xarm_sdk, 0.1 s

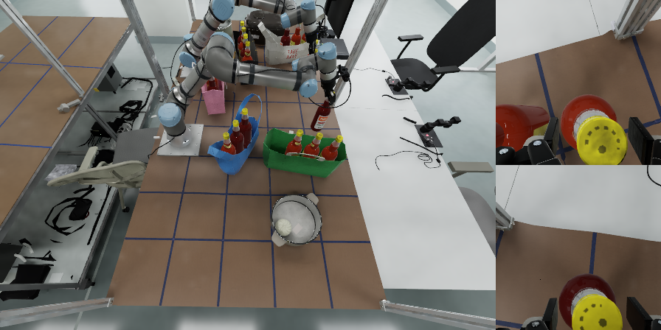R 873 -241 237, 37 6 -93, 15 -99 -1, 66. L 850 167 237, 37 -11 -92, -28 -96 0, 66. Camera 425 -1127 1007, 0 50 -86, 100 2 1
right.set_servo_cartesian([873.4, -240.6, 237.4, -179.6, -22.0, 8.6])
right.set_gripper_position(636)
left.set_servo_cartesian([850.1, 166.9, 236.9, 179.9, -22.5, -16.3])
left.set_gripper_position(637)

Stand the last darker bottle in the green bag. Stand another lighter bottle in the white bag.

right.set_servo_cartesian([874.9, -239.7, 231.4, -180.1, -21.9, 8.8])
right.set_gripper_position(252)
left.set_servo_cartesian([850.5, 166.9, 228.6, 179.9, -22.4, -16.3])
left.set_gripper_position(254)
